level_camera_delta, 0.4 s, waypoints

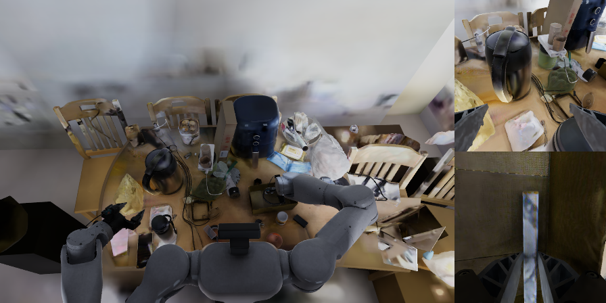R 224 1273 595, -4 94 34, -14 -34 93, 13. L -388 994 395, 31 57 76, 93 -3 -36, 83. Camera 1300, -2 83 55, 100 2 0

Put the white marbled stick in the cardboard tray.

R499504500500500500487
